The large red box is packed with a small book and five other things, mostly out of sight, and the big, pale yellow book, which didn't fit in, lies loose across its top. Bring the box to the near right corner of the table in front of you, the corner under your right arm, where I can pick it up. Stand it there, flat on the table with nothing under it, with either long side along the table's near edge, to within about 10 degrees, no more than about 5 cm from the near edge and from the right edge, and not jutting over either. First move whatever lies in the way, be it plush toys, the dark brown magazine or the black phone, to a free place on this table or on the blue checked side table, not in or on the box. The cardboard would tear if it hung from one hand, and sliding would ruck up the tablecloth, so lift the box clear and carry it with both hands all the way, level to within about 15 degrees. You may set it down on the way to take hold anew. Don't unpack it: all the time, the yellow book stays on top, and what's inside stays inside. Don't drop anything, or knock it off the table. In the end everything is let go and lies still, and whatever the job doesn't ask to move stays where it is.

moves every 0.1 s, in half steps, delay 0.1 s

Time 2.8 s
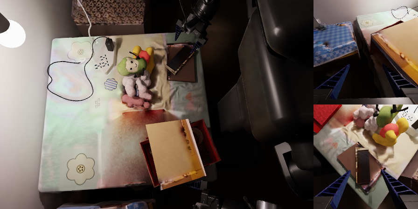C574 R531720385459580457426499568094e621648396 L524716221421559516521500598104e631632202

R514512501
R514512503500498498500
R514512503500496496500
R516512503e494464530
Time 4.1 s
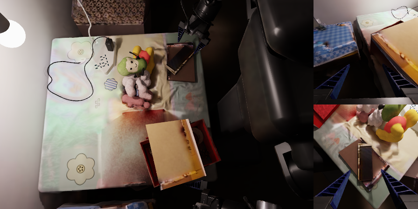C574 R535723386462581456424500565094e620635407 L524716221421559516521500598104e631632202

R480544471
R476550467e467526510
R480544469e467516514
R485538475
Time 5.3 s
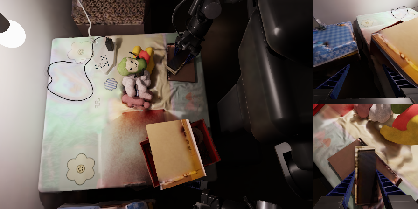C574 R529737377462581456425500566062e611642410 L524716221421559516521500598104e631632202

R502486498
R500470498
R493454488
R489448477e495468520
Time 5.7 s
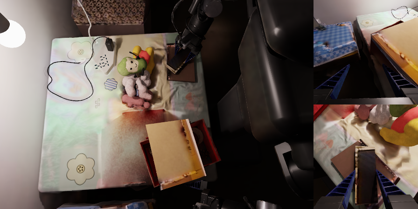C574 R529733377463582456425501566062e611640411 L524716221421559516521500598104e631632202

R487454473e493472520
R491464475
R497480486
R498492496
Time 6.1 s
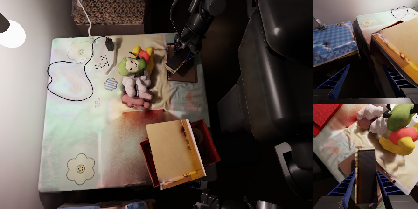C574 R527725372462582456425501566062e610637414 L524716221421559516521500598104e631632202

hold
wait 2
R493490482
R486480463
R477468443
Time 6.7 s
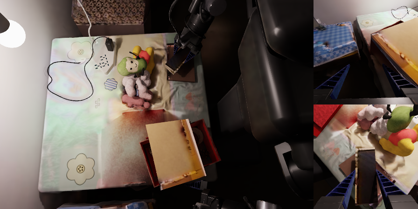C574 R526724371463582457425501566062e610637413 L524716221421559516521500598104e631632202

R475464437
R476460433
R484474459
R482476457
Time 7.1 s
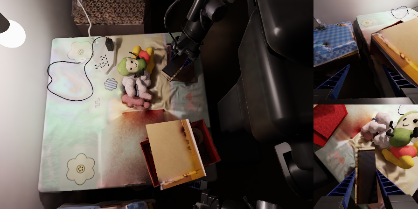C574 R522718360463582457425501566062e606643412 L524716221421559516521500598104e631632202

R477472449
R470462432
R479474453500500504490e471538484
R472480454e463542482
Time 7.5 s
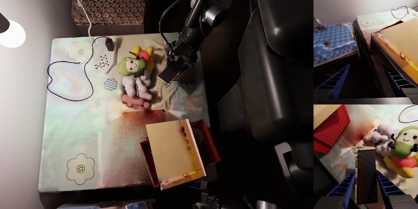C574 R518712350462582457425500566062e598650411 L524716221421559516521500598104e631632202

R465482448
R453474439
R468482458
R462490462
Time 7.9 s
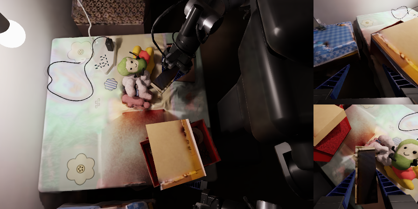C574 R511709341462582457425500567062e587659406 L524716221421559516521500598104e631632202

R450498459
R439492451
R460496468
R458498470498500500490
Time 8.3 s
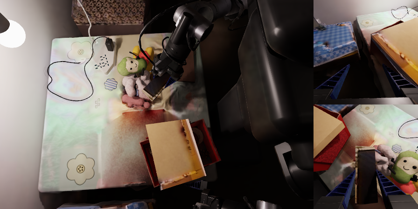C574 R502708333461582457425500567062e574664401 L524716221421559516521500598104e631632202

R448500463
R436496455
R460498470
R459500472
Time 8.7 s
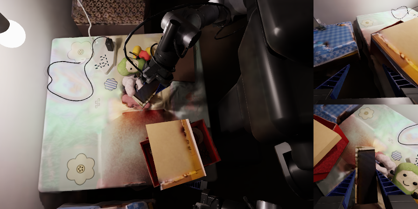C574 R492707326462582457426501567062e563667395 L524716221421559516521500598104e631632202

R448502465502502500490
R436498457
R460498470
R460498470
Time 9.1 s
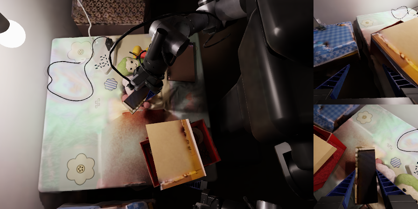C574 R482708320461582458426500568062e553668388 L524716221421559516521500598104e631632202

R448500463
R436496455
R455498472
R458498470
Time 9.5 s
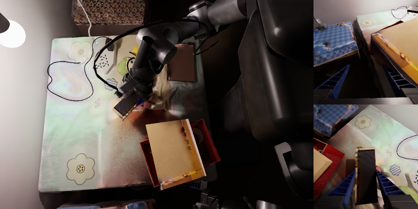C574 R472707313461582458426500568062e544666380 L524716221421559516521500598104e631632202

R448502463e462492454
R438496455498500502490e455486447
R457498472
R457506474
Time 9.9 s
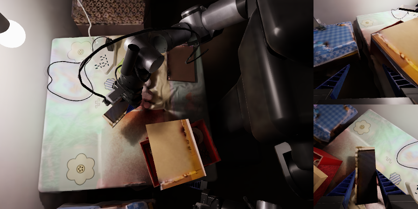C574 R463708306461582457426501568062e537664372 L524716221421559516521500598104e631632202

R448514465
R440516459500502500490
R461510476
R473530485e479482487
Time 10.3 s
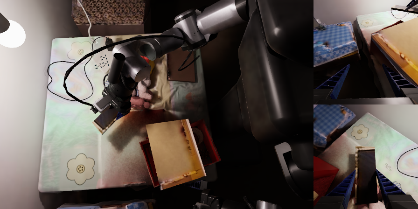C574 R453710300461582457427501569062e531661365 L524716221421559516521500598104e631632202

R473554487e483484487
R470568490
R480542493
R488544495
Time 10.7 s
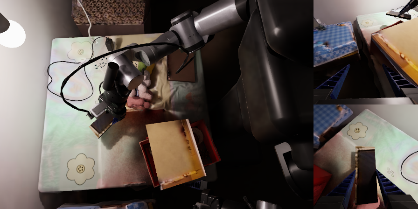C574 R448720298461582458427501569062e528658361 L524716221421559516521500598104e631632202

R486552497
R492560500
R492536500
R494528498e488488493
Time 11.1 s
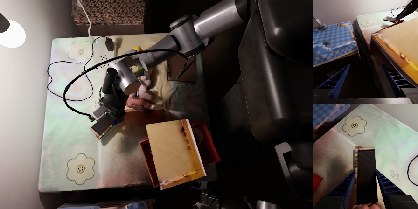C574 R446730297461582458427501569062e527658357 L524716221421559516521500598104e631632202

R494528496e488486495
R496528504
R498520502
R498514498
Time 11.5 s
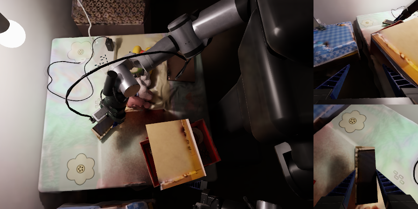C574 R445736297461582458427501569062e526656356 L524716221421559516521500598104e631632202

R498512496
R498510498
R498508498
R496510498
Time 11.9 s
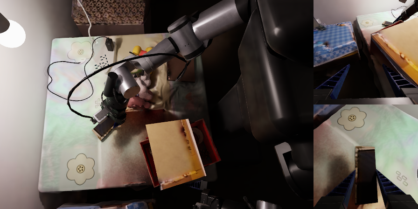C574 R445739297461582458427501569062e525656354 L524716221421559516521500598104e631632202

R496510496e490488495
R496504496e490488501
R496502504504500502522
R498500504502500500522
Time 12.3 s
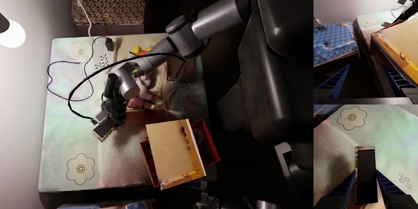C574 R445741297461582457427501569064e524654353 L524716221421559516521500598104e631632202

R500500500502500500516
hold
hold
hold
